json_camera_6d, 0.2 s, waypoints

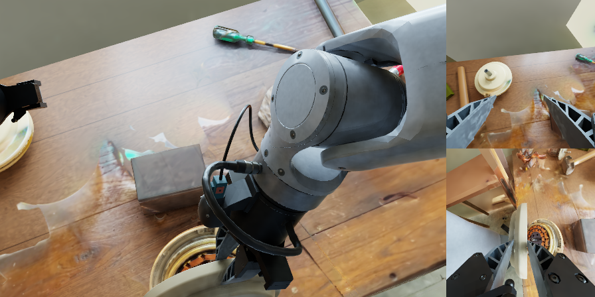R 1 141 513, -40 71 59, -27 -70 66, 23. L -312 -57 647, -11 -7 99, 97 -23 9, 83. Camera 791, 0 -47 -88
{"right": {"position": [0.001, 0.141, 0.513], "rotation": [-0.876, -0.102, -0.471, -0.273, -0.700, 0.659], "gripper": 0.023}, "left": {"position": [-0.312, -0.057, 0.647], "rotation": [-0.217, -0.972, -0.093, 0.970, -0.225, 0.089], "gripper": 0.083}}

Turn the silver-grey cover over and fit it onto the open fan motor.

{"right": {"position": [0.007, 0.167, 0.548], "rotation": [-0.907, -0.207, -0.367, -0.144, -0.667, 0.731], "gripper": 0.000}, "left": {"position": [-0.312, -0.057, 0.647], "rotation": [-0.217, -0.972, -0.093, 0.970, -0.225, 0.089], "gripper": 0.083}}
